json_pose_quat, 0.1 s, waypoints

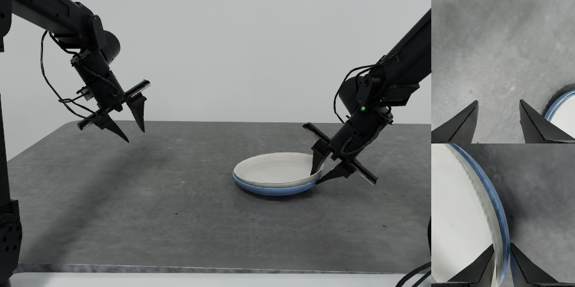R 313 -195 45, 29 41 -86, -52 -69 -50, 13. L 374 193 122, 24 -36 -90, 53 -73 43, 37. Camera -338 9 366, 94 1 -35, 1 -100 0
{"right": {"position": [0.313, -0.195, 0.045], "rotation": [0.251, -0.915, 0.307, -0.074], "gripper": 0.013}, "left": {"position": [0.374, 0.193, 0.122], "rotation": [0.211, 0.929, 0.299, 0.060], "gripper": 0.037}}

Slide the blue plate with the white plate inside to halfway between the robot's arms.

{"right": {"position": [0.287, -0.150, 0.049], "rotation": [0.263, -0.909, 0.312, -0.081], "gripper": 0.000}, "left": {"position": [0.374, 0.194, 0.122], "rotation": [0.212, 0.929, 0.297, 0.059], "gripper": 0.038}}
